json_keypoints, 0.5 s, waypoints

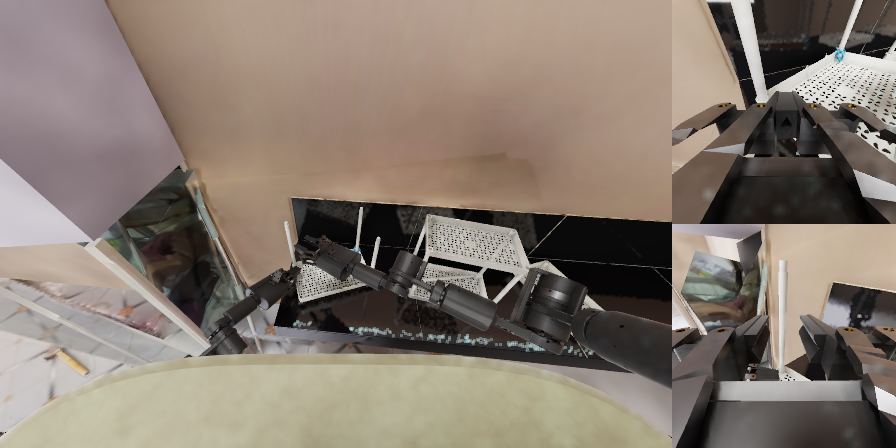R 608 106 237, 62 75 -24, 77 -63 2, 34. L 612 152 73, 79 -46 -41, -51 -86 -1, 0. Base. Camera 117 1 820, 71 0 -71, 0 -100 0
{"right": {"points": [533.6, 16.5, 265.9, 587.1, 123.3, 236.8, 628.8, 89.2, 238.1]}, "left": {"points": [516.9, 207.5, 121.8, 606.4, 143.4, 73.0, 616.6, 160.6, 73.2]}, "base": [0.0, 0.0, 0.000]}

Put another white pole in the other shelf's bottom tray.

{"right": {"points": [542.8, 26.2, 264.0, 596.4, 133.3, 235.0, 639.4, 97.3, 235.9]}, "left": {"points": [515.6, 207.7, 119.3, 605.2, 144.1, 70.1, 615.3, 161.4, 70.3]}}
